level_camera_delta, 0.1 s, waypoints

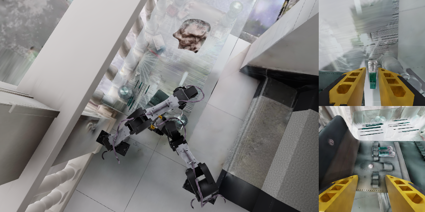R -29 1028 36, -66 58 47, 58 0 81, 53. L 116 1030 166, 4 100 8, 80 2 -60, 22. Camera 1043, 0 99 13, 100 0 0

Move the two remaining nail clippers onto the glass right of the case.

R510525486495501497499 L500450510499500499502
